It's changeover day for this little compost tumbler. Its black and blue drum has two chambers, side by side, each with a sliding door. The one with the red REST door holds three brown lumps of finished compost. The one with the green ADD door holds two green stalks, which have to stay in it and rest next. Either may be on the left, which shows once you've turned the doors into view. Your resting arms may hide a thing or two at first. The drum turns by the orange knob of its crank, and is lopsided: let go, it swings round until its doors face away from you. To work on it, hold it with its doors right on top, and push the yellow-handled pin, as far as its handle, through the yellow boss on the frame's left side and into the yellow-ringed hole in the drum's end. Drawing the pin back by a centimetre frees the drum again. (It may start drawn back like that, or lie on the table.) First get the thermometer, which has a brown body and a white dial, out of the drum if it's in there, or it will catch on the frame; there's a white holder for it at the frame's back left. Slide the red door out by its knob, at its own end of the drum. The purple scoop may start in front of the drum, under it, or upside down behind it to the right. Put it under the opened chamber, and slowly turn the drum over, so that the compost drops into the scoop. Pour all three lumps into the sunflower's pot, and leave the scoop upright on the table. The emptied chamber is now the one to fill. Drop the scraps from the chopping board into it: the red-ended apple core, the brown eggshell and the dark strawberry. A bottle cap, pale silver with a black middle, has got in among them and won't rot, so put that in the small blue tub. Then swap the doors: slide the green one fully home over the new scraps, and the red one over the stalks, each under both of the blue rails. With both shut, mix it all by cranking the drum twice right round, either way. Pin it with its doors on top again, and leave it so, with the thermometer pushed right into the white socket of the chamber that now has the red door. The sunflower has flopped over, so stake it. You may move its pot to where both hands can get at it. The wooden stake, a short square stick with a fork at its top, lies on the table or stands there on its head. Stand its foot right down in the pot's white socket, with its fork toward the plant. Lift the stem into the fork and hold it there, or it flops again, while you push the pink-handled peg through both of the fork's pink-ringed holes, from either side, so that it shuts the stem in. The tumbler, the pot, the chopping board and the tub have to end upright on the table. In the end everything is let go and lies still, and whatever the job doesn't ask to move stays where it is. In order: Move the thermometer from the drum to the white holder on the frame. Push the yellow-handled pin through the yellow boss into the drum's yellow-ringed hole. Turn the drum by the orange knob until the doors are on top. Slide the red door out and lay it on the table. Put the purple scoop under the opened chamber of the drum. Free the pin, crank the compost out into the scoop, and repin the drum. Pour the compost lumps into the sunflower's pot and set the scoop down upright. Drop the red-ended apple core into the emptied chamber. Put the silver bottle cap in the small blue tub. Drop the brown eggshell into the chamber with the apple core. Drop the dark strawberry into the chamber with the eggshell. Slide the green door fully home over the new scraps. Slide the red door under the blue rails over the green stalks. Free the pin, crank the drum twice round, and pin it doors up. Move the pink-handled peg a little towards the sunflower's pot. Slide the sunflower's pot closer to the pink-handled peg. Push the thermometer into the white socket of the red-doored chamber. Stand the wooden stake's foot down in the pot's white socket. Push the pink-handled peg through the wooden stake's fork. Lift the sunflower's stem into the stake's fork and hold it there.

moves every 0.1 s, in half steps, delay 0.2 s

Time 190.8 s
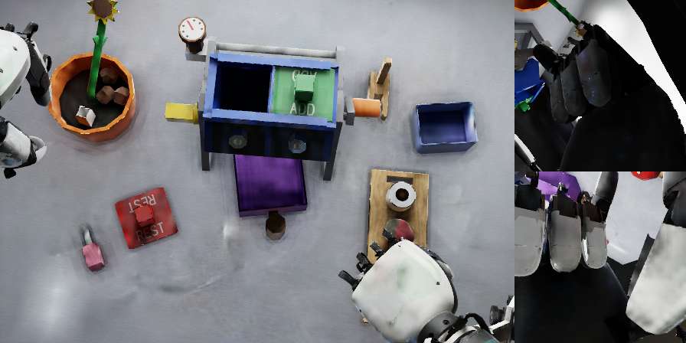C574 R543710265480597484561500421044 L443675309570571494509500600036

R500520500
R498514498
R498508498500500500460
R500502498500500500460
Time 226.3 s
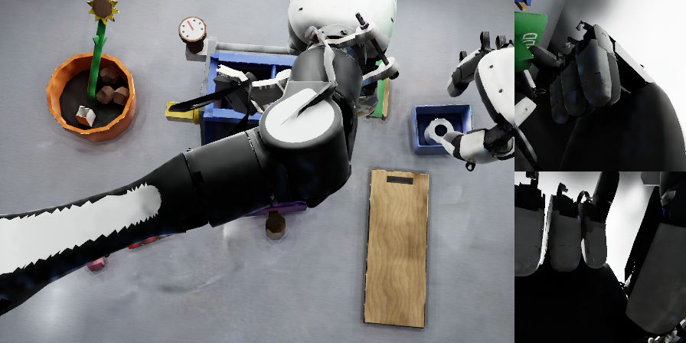C574 R559693318425564518491517402041 L518669318562578492511501599018

L352502513498490498490
L350498513499490494490
L347492516501488494490
L389518512498494498490
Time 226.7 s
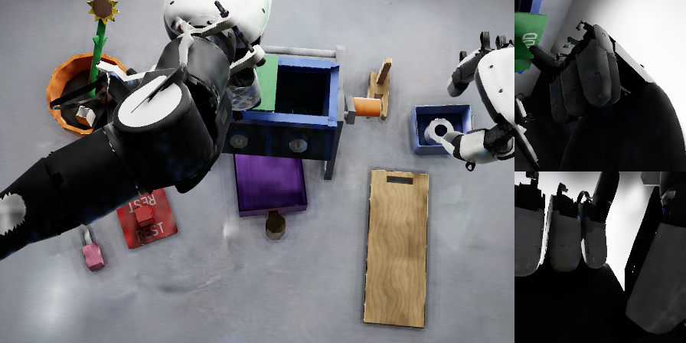C574 R559693318425564518491517402041 L494670320562578493507503600018

L437544508492502503490
L482536500494506503490
L500512500
hold
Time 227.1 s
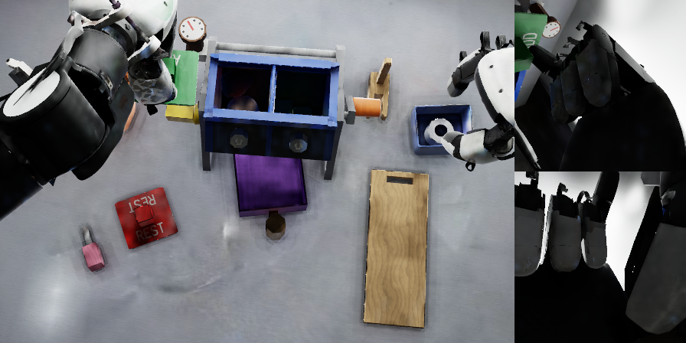C574 R559693318425564518491517402041 L476674322562578493505506600018

hold
hold
L508500499500502498490
L512500498501504496490
L512500498
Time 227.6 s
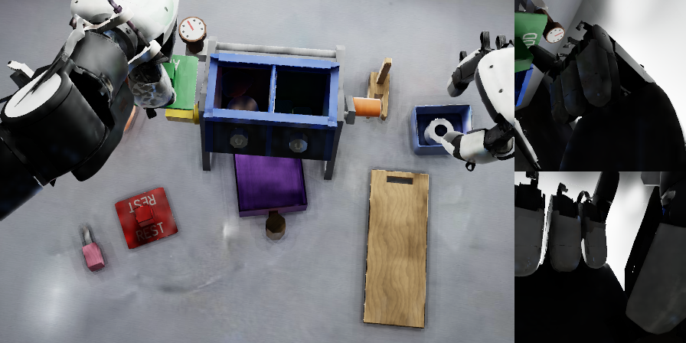C574 R559693318425564518491517402041 L476675322562578492506506600018

L506502497
L508508497
L514514496
L522512495
